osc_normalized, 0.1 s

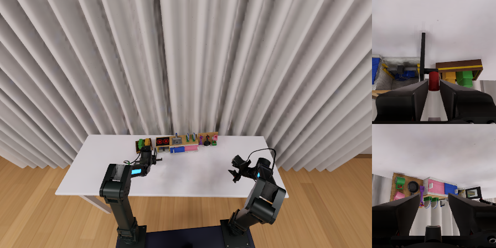R 296 -309 153, 57 49 -66, -66 76 0, 42. L 436 209 95, 71 3 -70, -4 100 0, 15. Camera -112 -5 1016, 68 -4 -73, -6 -100 0

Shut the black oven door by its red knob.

[0.000, 0.000, 0.000, 0.000, 0.000, 0.000, -0.03, 0.001, -0.057, 0.000, 0.000, -0.001, -0.018, 0.79]
